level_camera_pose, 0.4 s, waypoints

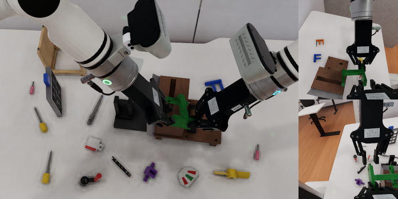R 86 577 245, -68 71 -18, -10 16 98, 7. L 33 540 246, 53 84 -9, 11 -17 -98, 23. Camera 776, 0 89 46, 100 0 0
R521644311432571482490516598007 L508635312553584491511483402023

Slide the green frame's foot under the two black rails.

R521644312432571482491516598000 L512642311553584491510484402022
